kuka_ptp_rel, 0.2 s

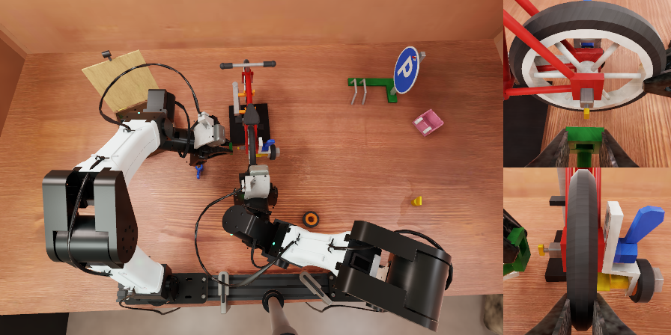R joints 67 103 37 36 59 29, 281 31 111, 96 6 -26, 5 -100 -3, 15. L joints -2 107 66 -42 59 82, 337 96 119, 5 -85 -53, -100 -5 -1, 22. Camera 60 23 786, 32 2 -95, -1 -100 -2

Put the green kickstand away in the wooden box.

R: GRIP(12.0)
L: PTP_REL {A1 0.36, A2 -0.34, A3 0.20, A4 -0.11, A5 -0.77, A6 -0.67}
L: GRIP(11.4)
